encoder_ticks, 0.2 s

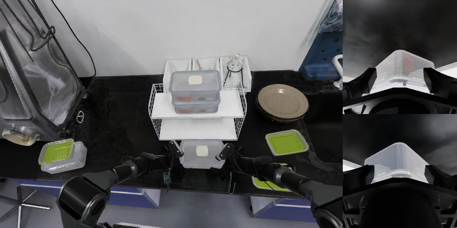R joints 25 101 -45 89 20 -110, 322 -68 56, 38 55 -74, -81 58 2, 86. L joints -22 98 -41 -87 22 111, 313 89 51, 38 -55 -74, 80 59 -3, 86. Camera 3 5 813, 59 18 -79, 12 -98 -13
2337,3198,1541,3059,2274,792,86,1795,3159,1584,1054,2296,3306,86

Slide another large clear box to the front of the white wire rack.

2321,3205,1540,3071,2342,743,86,1761,3152,1579,993,2281,3360,86
